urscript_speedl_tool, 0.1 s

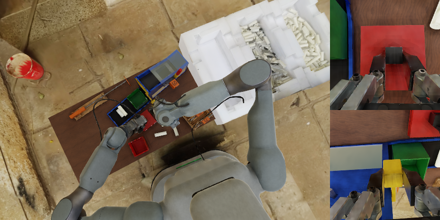R -49 1135 138, -22 94 26, -76 1 -65, 24. L -110 1258 55, 39 87 31, 63 0 -78, 20. Camera 1493, 0 100 9, 100 0 0

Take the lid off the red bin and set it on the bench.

speedl(in_tool([0.000, 0.000, 0.000, 0.00, 0.00, 0.00]), a=5) # right
rq_move(255) # right
speedl(in_tool([-0.005, 0.004, 0.024, 0.06, 0.02, -0.10]), a=5) # left
rq_move(255) # left
